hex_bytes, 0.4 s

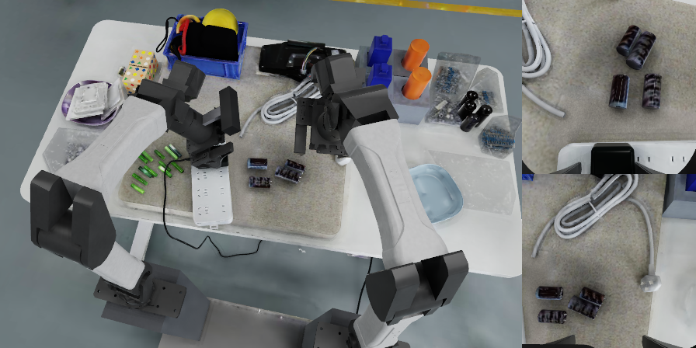R 120 691 366, -5 91 40, 100 7 -3, 74. L -105 777 411, 56 83 5, 10 -1 -99, 58. Camera 873, 0 91 42, 100 0 0

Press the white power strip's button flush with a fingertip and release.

8008008008008008000008CA81F6998E68A68BF478
